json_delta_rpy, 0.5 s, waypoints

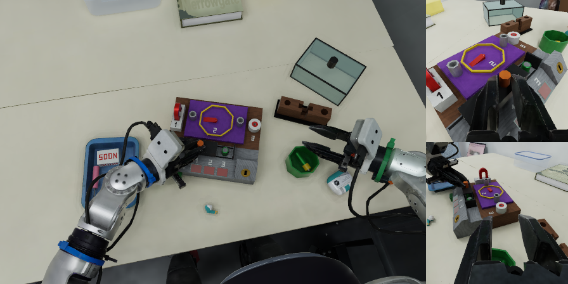R 273 -190 125, 64 73 -26, 75 -66 0, 26. L 323 20 79, 37 -86 -35, -92 -39 0, 12. Camera 104 41 686, 34 -8 -94, -23 -97 0

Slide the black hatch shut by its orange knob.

{"right": {"position": {"x": 0.1, "y": -0.1, "z": 0.1}, "grip": 0.33}, "left": {"position": {"x": -13.9, "y": -33.8, "z": -1.0}, "rotation": {"roll": 0.0, "pitch": -0.2, "yaw": 0.5}, "grip": 0.00}}
